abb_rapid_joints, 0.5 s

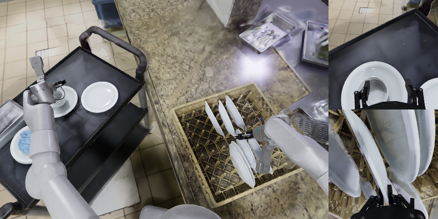R joints 125 45 -130 -91 -32 -55 28, 490 -200 190, 23 17 -96, -31 95 9, 8. L joints -71 55 47 -34 -71 47 13, 582 725 189, 59 44 -68, 60 -80 1, 69. Camera 92 61 1041, 48 10 -87, 21 -98 0
T_ROB_R: MoveAbsJ [124.6,44.9,-129.7,-91.5,-31.8,-55.3,28.4], vmax, fine, tool0;
T_ROB_R: g_MoveTo 8.0;
T_ROB_L: MoveAbsJ [-71.2,55.0,47.5,-33.6,-71.0,46.9,12.8], vmax, fine, tool0;
T_ROB_L: g_MoveTo 69.2;

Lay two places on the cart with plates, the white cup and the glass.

T_ROB_R: MoveAbsJ [123.3,41.9,-129.6,-88.1,-30.5,-56.2,28.1], vmax, fine, tool0;
T_ROB_R: g_MoveTo 1.0;
T_ROB_L: g_MoveTo 70.3;
